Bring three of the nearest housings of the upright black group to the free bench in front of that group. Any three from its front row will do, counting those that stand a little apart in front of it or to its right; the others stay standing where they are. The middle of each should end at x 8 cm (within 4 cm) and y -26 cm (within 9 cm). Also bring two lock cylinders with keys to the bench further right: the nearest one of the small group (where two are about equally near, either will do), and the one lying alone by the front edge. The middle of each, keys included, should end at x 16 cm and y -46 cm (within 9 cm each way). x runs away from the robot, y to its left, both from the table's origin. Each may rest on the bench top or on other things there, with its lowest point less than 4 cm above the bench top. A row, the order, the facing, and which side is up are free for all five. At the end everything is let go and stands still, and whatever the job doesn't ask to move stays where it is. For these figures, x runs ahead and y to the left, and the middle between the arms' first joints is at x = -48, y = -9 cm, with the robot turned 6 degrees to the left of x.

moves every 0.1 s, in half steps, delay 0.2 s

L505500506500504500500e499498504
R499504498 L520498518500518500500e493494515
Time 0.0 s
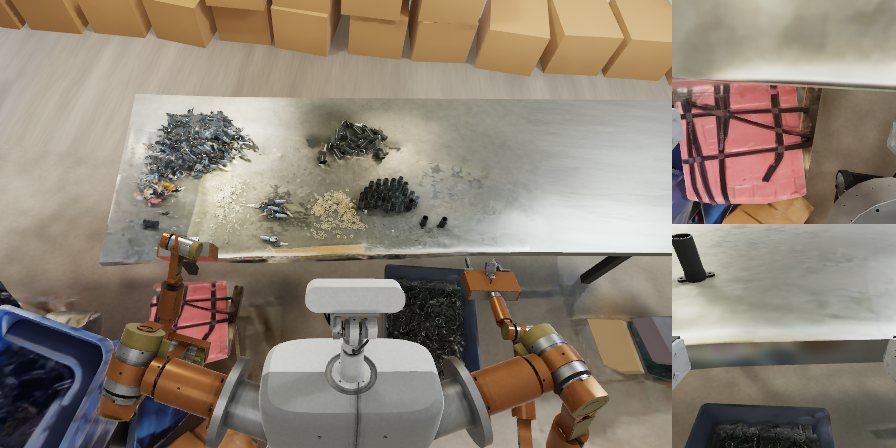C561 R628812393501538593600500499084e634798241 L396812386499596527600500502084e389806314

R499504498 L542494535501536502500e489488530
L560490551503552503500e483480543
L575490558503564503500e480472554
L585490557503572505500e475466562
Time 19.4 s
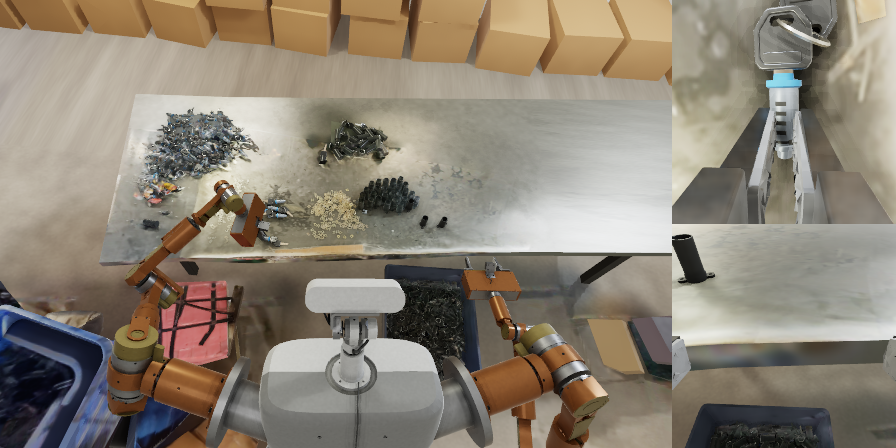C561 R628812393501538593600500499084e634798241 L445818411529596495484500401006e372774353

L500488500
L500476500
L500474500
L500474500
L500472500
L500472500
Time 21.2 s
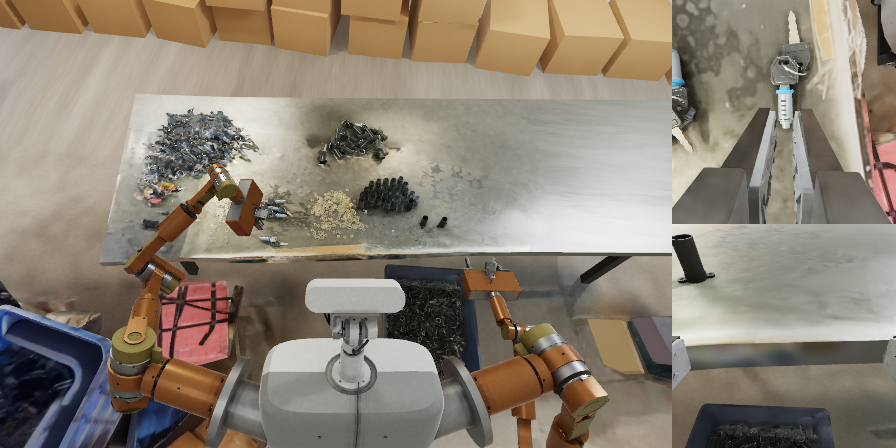C561 R628812393501538593600500499084e634798241 L445798410529596495484500401006e373767360

L500494500
hold
hold
hold
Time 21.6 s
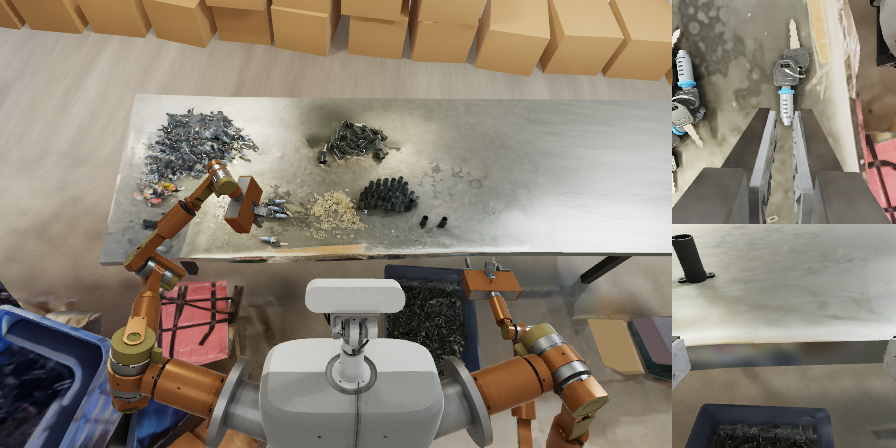C561 R628812393501538593600500499084e634798241 L445795410529596495484500401006e373765361

L500510500
L500520500
L500522500
L500520500
L498518499
L498516501
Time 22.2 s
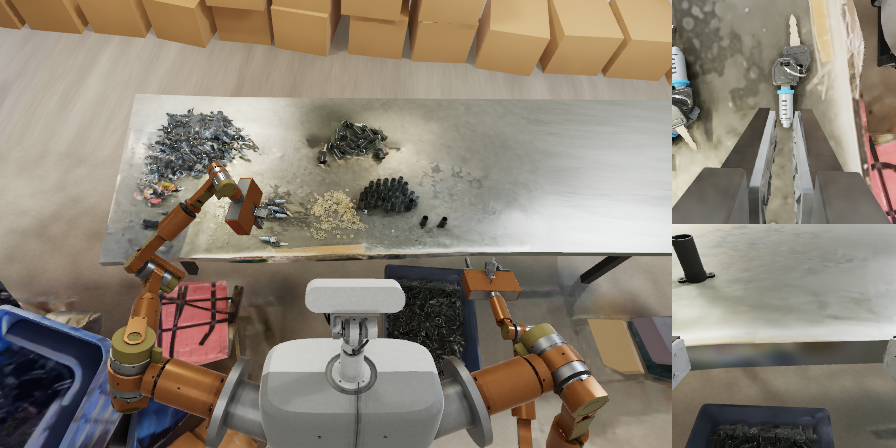C561 R628812393501538593600500499084e634798241 L445798410529596495484500401006e372766360

L498516501
L498514499
L498512499
L498510501
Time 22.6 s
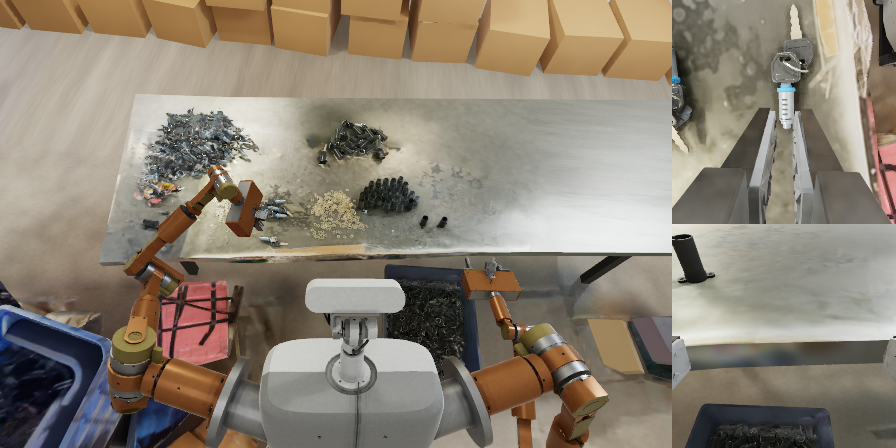C561 R628812393501538593600500499084e634798241 L445802410529596495484500401006e372768358

L498510501
L496508501
L496506501
L496506501
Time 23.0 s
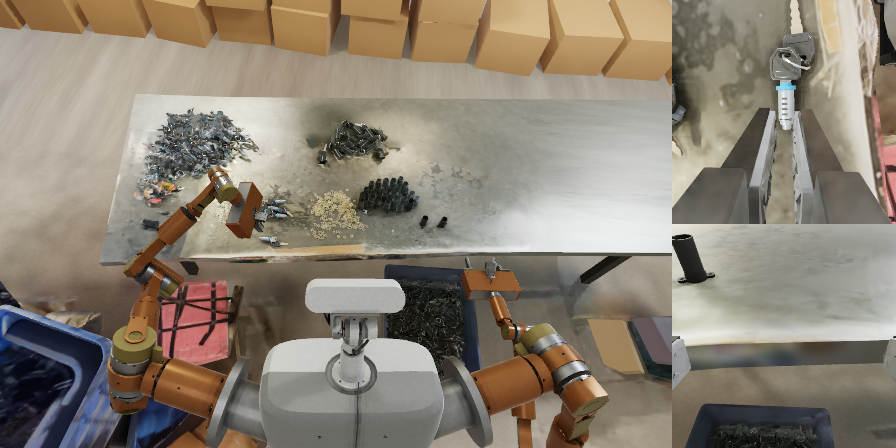C561 R628812393501538593600500499084e634798241 L444804411529596495484500401006e372768358

L496506501
L498504501
L498504501
L496504499
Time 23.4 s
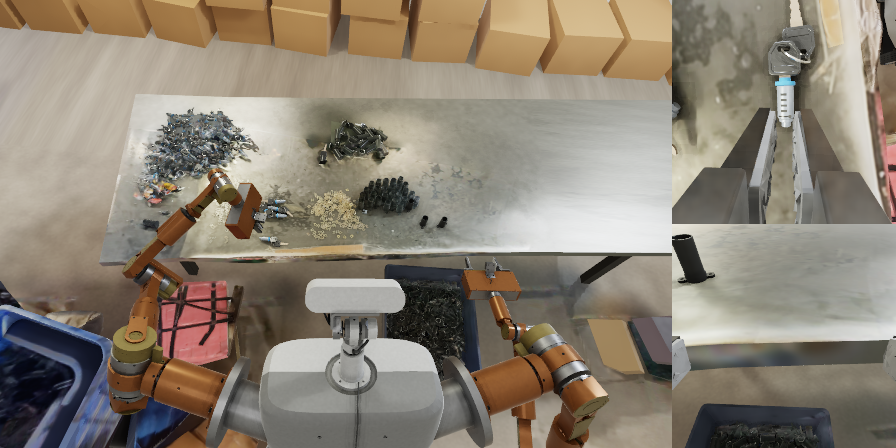C561 R628812393501538593600500499084e634798241 L444805411529596495484500401006e371769357

L496504499
L498504501
L498504501
L498504501
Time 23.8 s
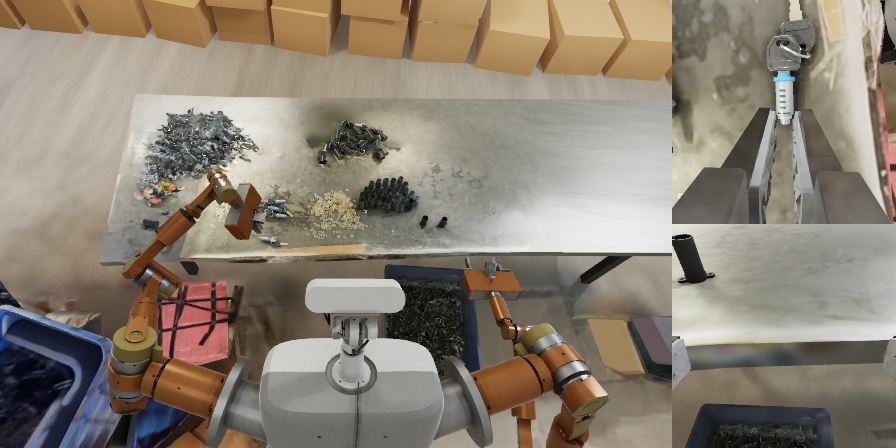C561 R628812393501538593600500499084e634798241 L443806411529596495484500401006e371769357

L496504501
L496504501
L498504501
L498502501
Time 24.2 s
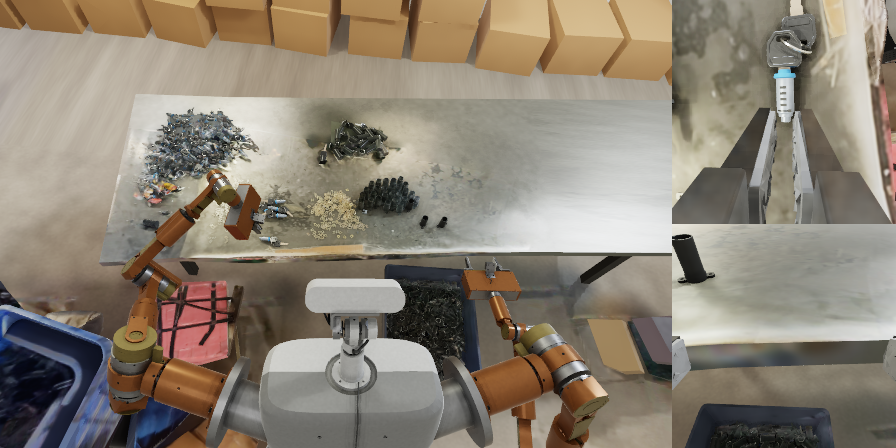C561 R628812393501538593600500499084e634798241 L442807411529596495484500401006e370769356

hold
L498502499500500500527
L500502500500500500527
L500500500500500500509
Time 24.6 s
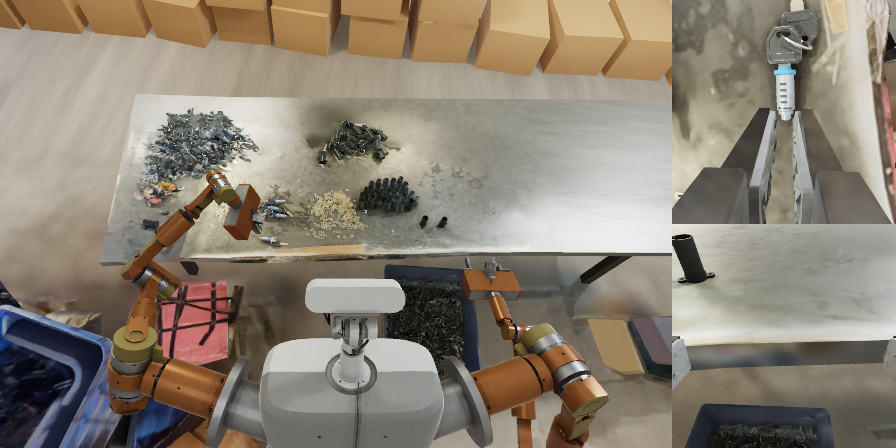C561 R628812393501538593600500499084e634798241 L442807411529596495484500401006e370769356

hold
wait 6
L502510499
L505520497
L507524498
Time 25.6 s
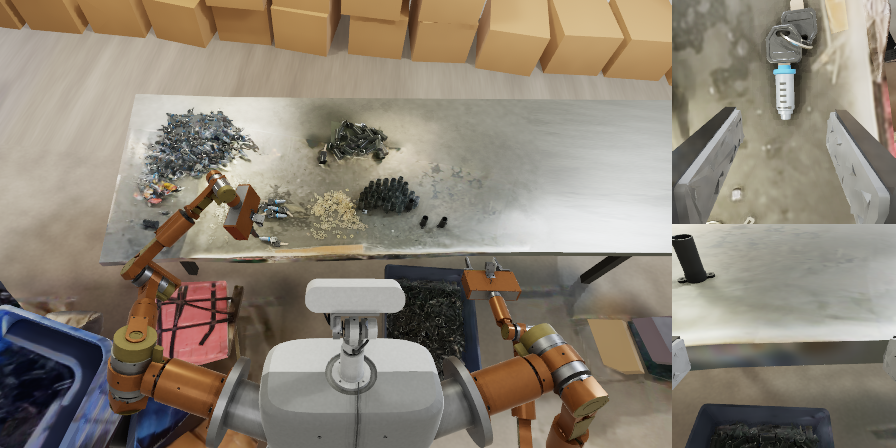C561 R628812393501538593600500499084e634798241 L442807411529596495484500401033e370770356

L507524498
L507524498
L507524498
L507522498
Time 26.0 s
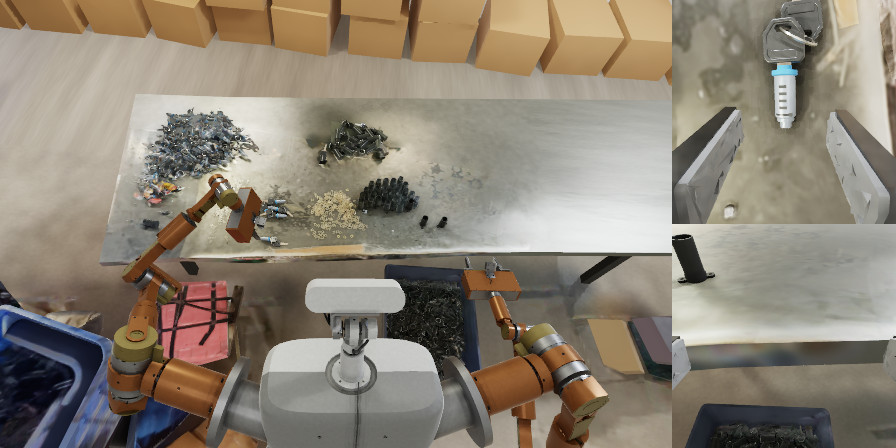C561 R628812393501538593600500499084e634798241 L443812411529596495484500401033e370771354

L507522498
L504518499
L502514499
L502510501
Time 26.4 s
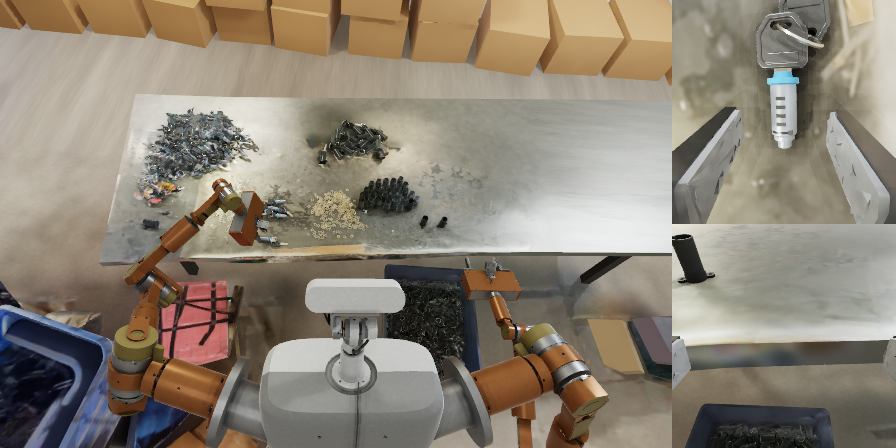C561 R628812393501538593600500499084e634798241 L444816410529596495484500401033e371773353

L502506501
L500502500500500500475
L500500500500500500475
L500500500500500500493
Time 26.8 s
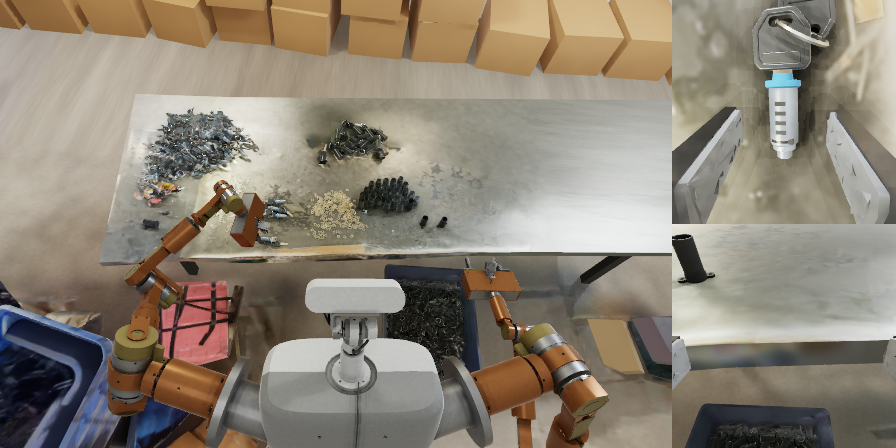C561 R628812393501538593600500499084e634798241 L445818410529596495484500401024e372774353

hold
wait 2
L500488500
L500476500
L500474500
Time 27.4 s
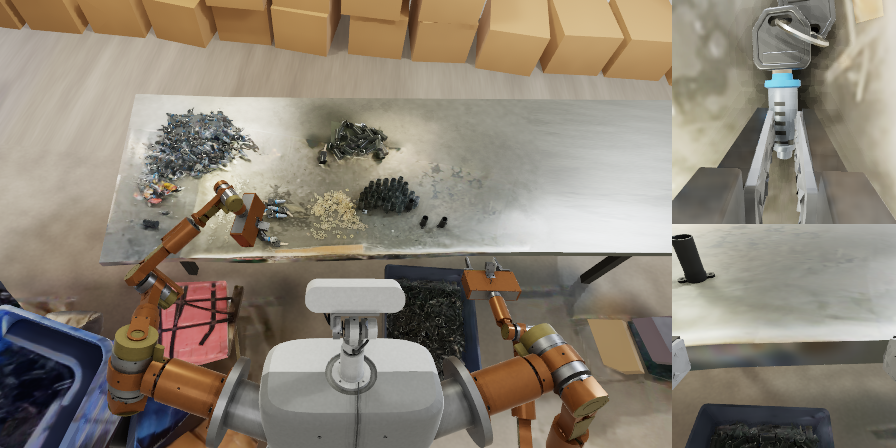C561 R628812393501538593600500499084e634798241 L444818410529596495484500401007e372774353

L502474501
L500472500
L500472500
L500472500
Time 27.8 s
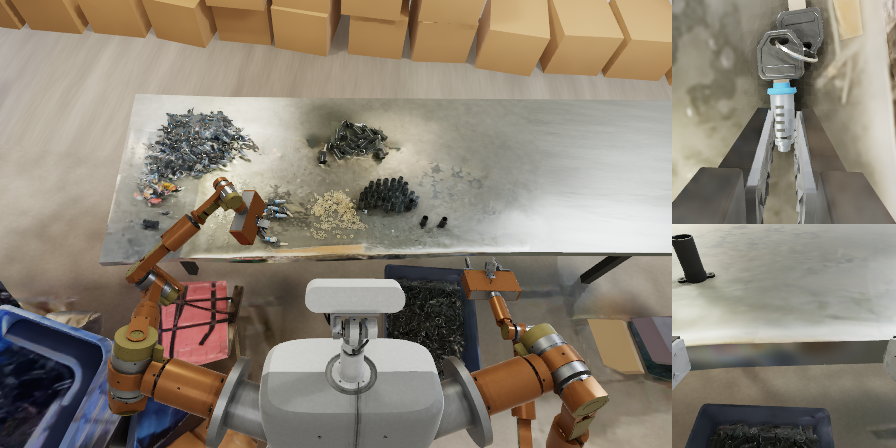C561 R628812393501538593600500499084e634798241 L445814410529596495484500401007e372773354

L500474500
L500474500
L500472500
L499472502
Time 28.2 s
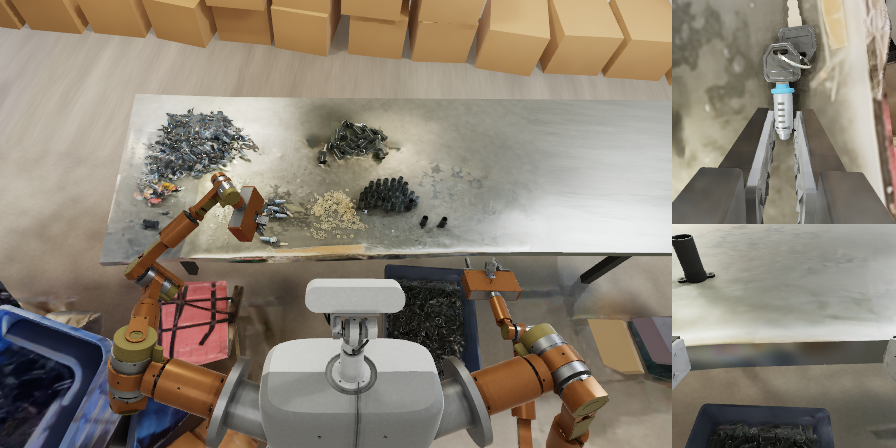C561 R628812393501538593600500499084e634798241 L445808410529596495484500401007e372770356

L501470502
L500482500
L500482500
L500474500
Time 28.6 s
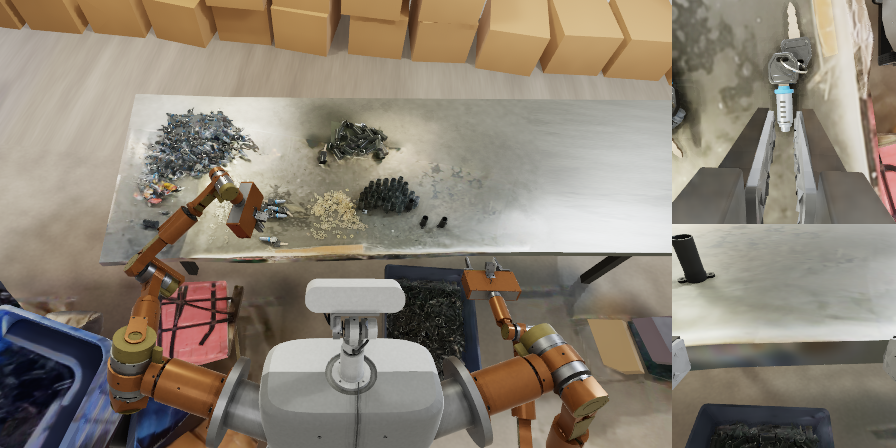C561 R628812393501538593600500499084e634798241 L445802410529596495484500401007e372768358

L500472500
L500470500
L500482500
L499494502
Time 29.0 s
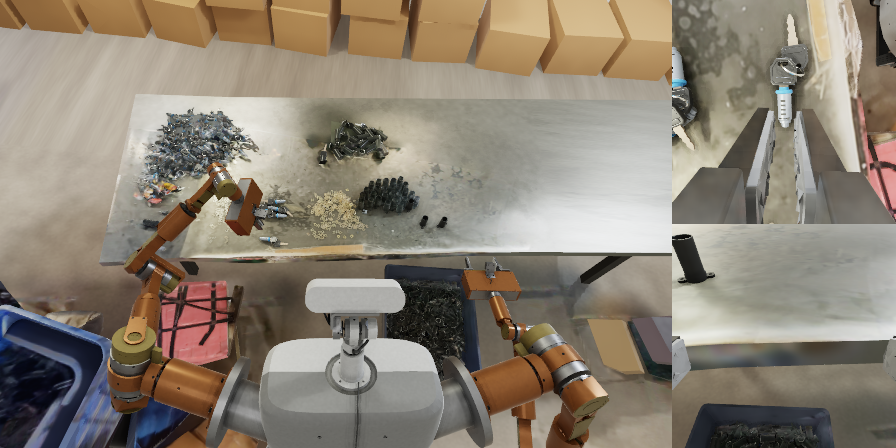C561 R628812393501538593600500499084e634798241 L445797410529596495484500401007e373766360

hold
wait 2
L501510498
L500520500
L500522500
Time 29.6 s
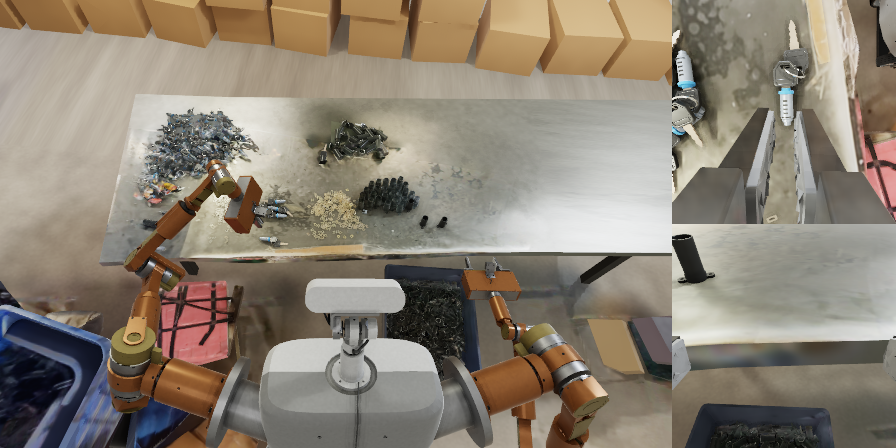C561 R628812393501538593600500499084e634798241 L445795410529596495484500401007e373765361

L500520500
L498518499
L498518499
L498516499
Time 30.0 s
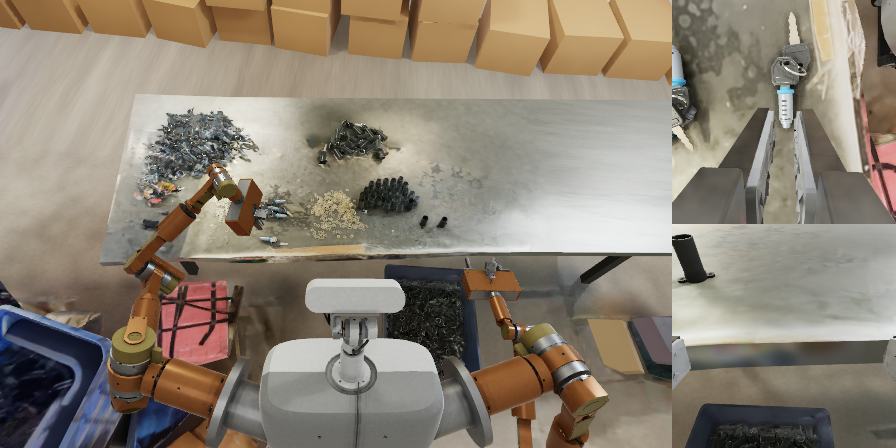C561 R628812393501538593600500499084e634798241 L445799410529596495484500401007e372767359

L498514499
L498512501
L498510501
L498510499
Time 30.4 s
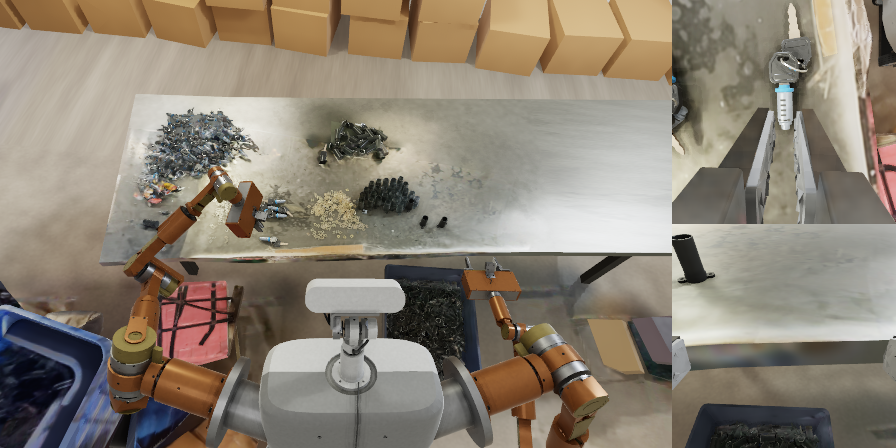C561 R628812393501538593600500499084e634798241 L445802410529596495484500401007e372768358

L498508499
L496506501
L495506503
L496506501
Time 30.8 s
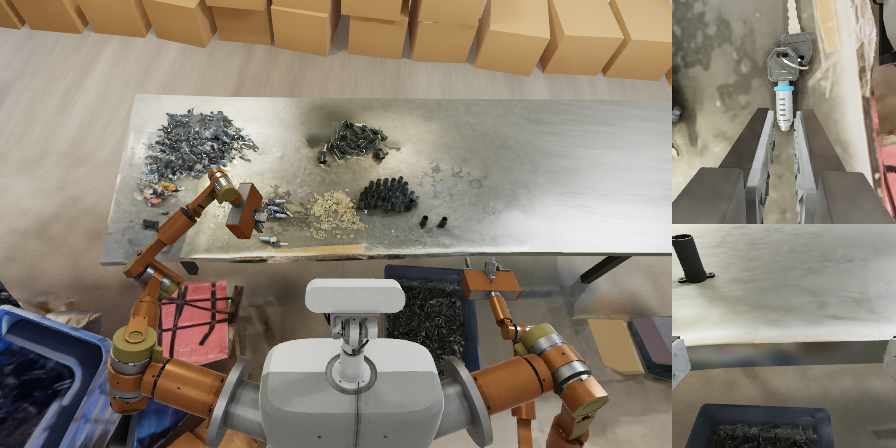C561 R628812393501538593600500499084e634798241 L444804410529596495484500401007e371769357

L496504499
L496504501
L498504501
L498504501
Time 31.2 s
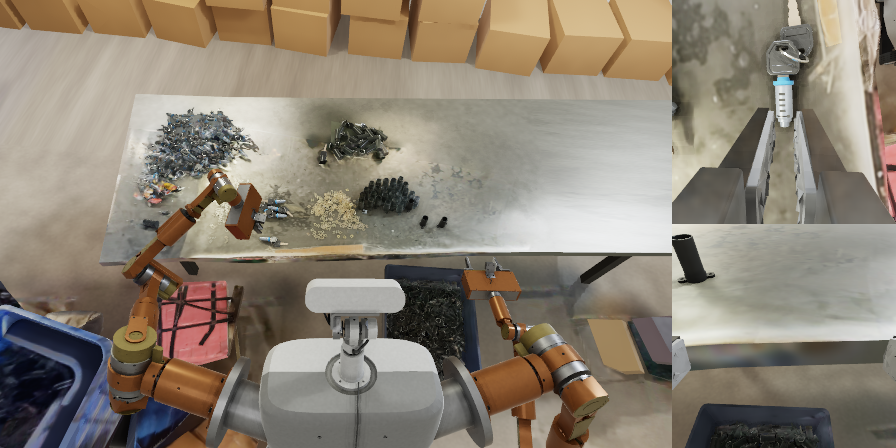C561 R628812393501538593600500499084e634798241 L443805410529596495484500401007e371769357

L496504501
L496504501
L498504501
L498504501
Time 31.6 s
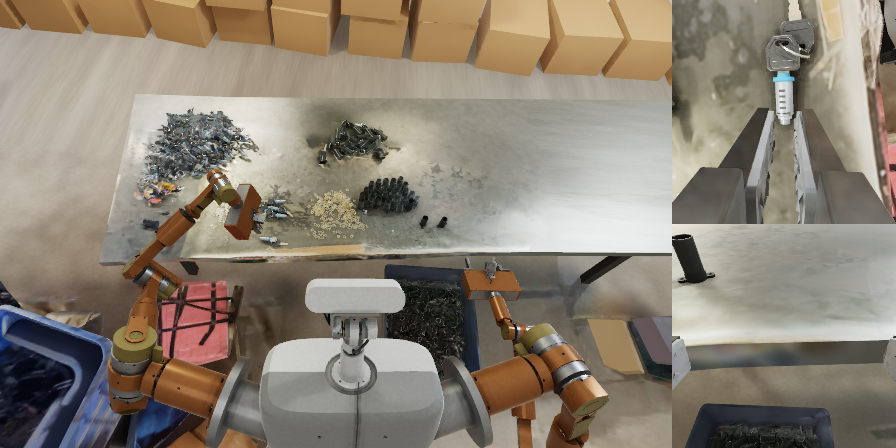C561 R628812393501538593600500499084e634798241 L443806410529596495484500401007e371769356

L498504499
L496504499
L496504501
hold
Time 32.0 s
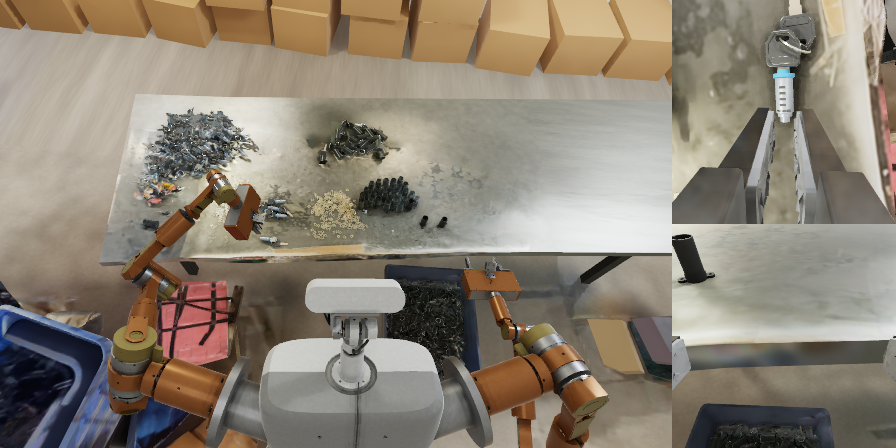C561 R628812393501538593600500499084e634798241 L442807410529596495484500401007e370770356

L500500500500500500526
L500500500500500500526
L500500500500500500508
hold
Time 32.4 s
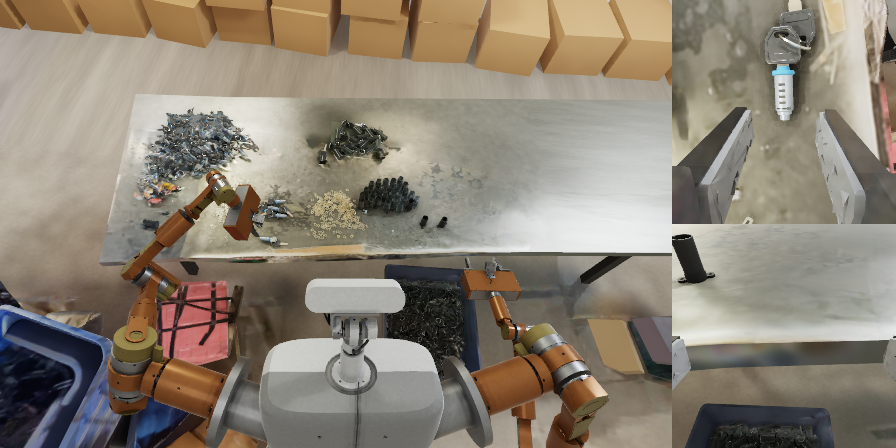C561 R628812393501538593600500499084e634798241 L442807410529596495484500401029e370770356

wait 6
L502510501
L504520499500498500500
L507524498
L507524498
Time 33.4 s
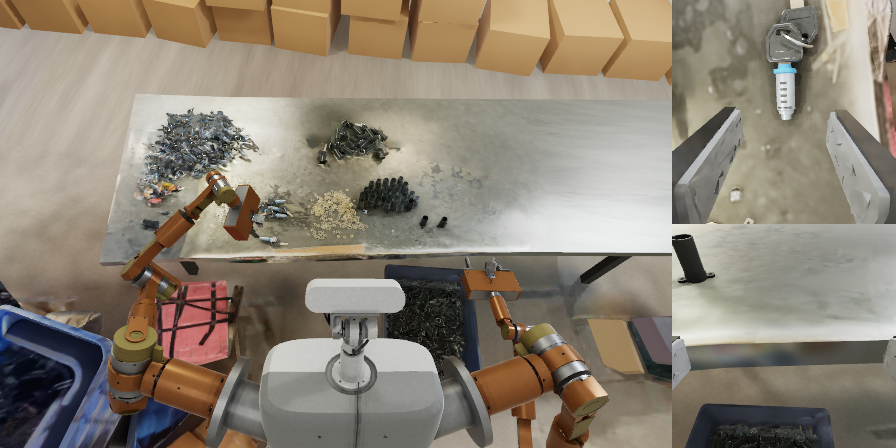C561 R628812393501538593600500499084e634798241 L442808411529596495484500401033e370770356

L507524498
L507524498
L507524498
L507522498
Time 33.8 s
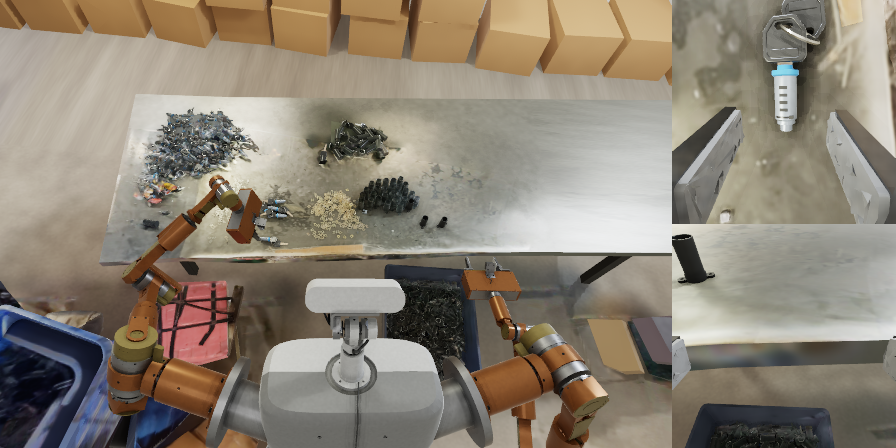C561 R628812393501538593600500499084e634798241 L443813411529596496485500401033e370772354

L505516497
L504514499
L502510501
L502506499
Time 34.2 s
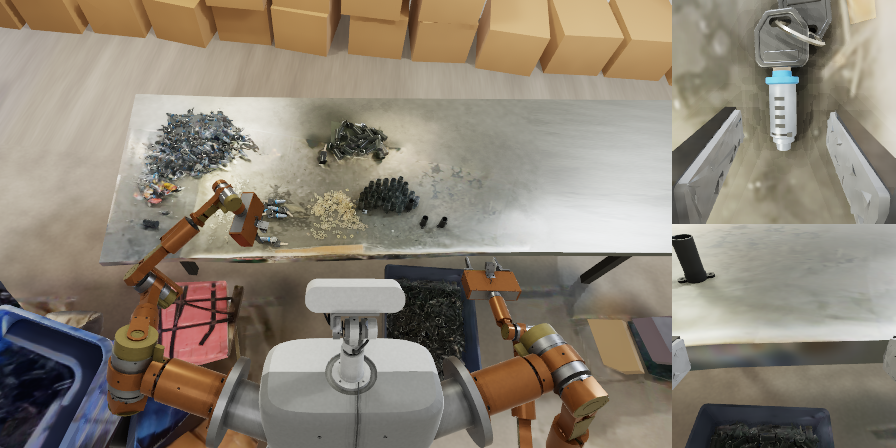C561 R628812393501538593600500499084e634798241 L444817410529596495485500401033e371774353

L501502498500498500475
L500500500500498500475
L500500500500500500493
hold
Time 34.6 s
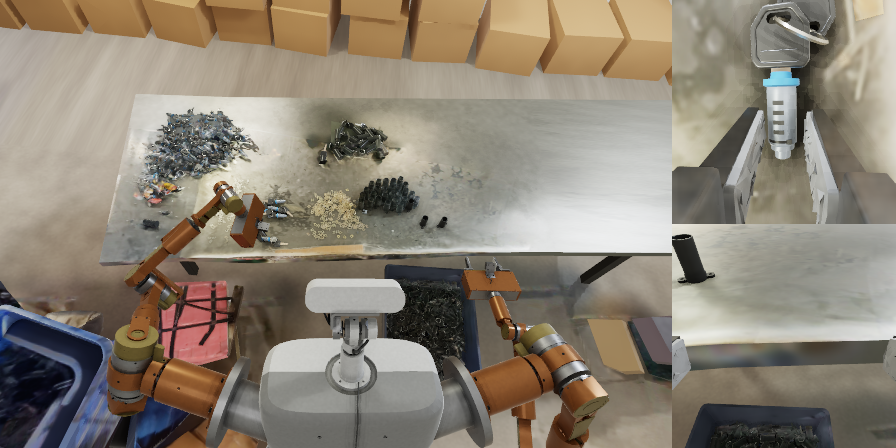C561 R628812393501538593600500499084e634798241 L444819410529596495485500401012e371774352

hold
hold
hold
L500488500
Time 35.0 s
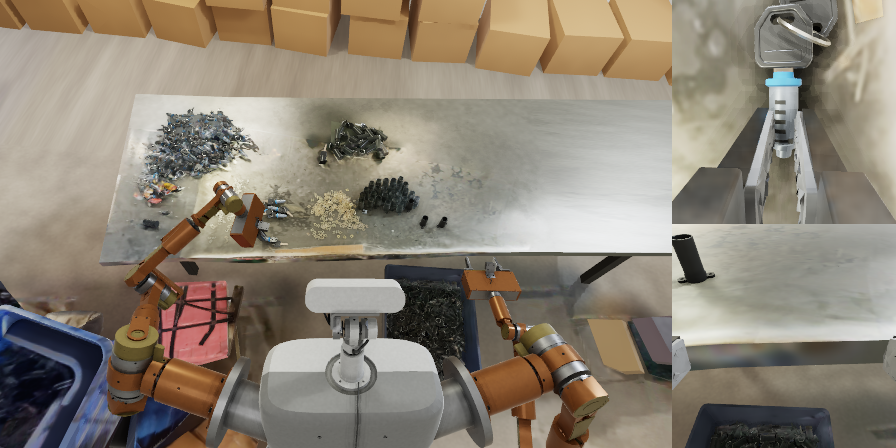C561 R628812393501538593600500499084e634798241 L444818410529596496485500401007e371774352

L500476500
L500474500
L499472502
L500474500
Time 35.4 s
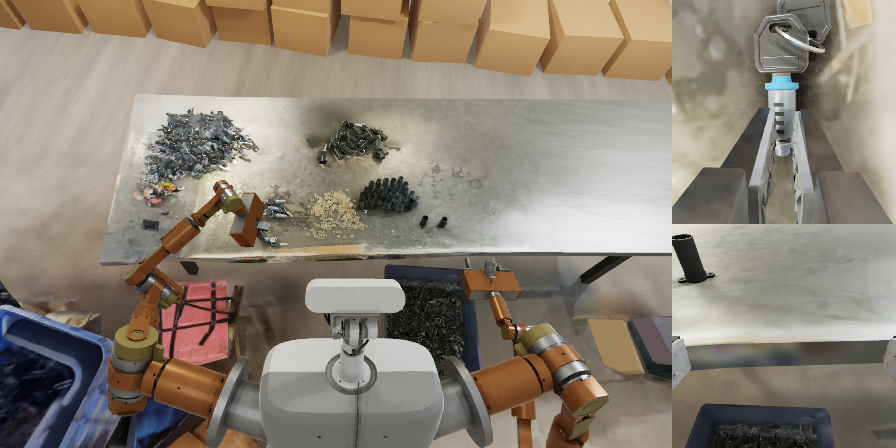C561 R628812393501538593600500499084e634798241 L445817410529596495485499401006e372774353

L500472500
L499470502
L499472502
L502474501
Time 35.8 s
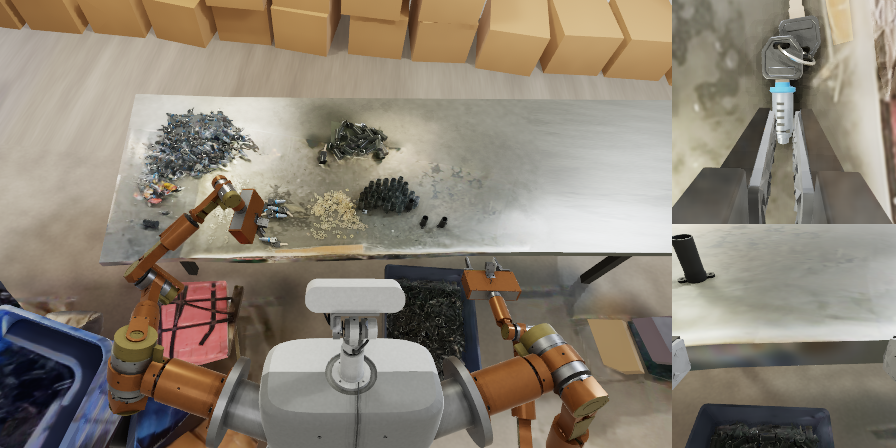C561 R628812393501538593600500499084e634798241 L445811410529596495485499401006e372772355

L502472501
L500470500
L500472500
L499482502
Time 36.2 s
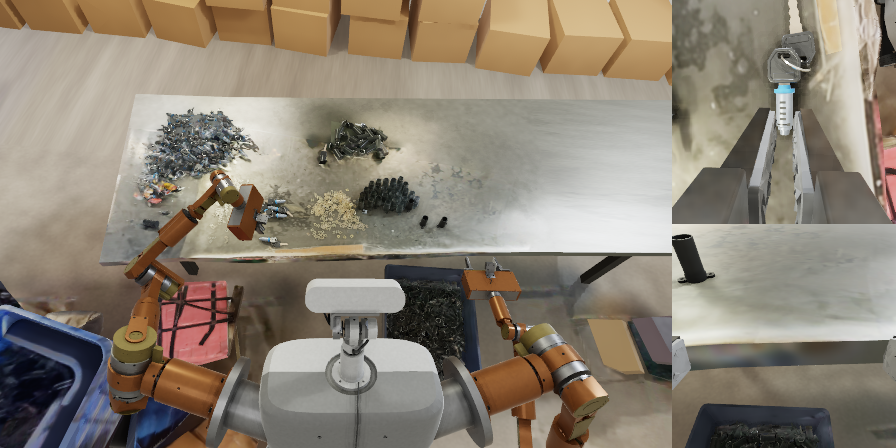C561 R628812393501538593600500499084e634798241 L445805410529596495485499401006e372769357

L499482502
L500474500
L502470501
L500470500
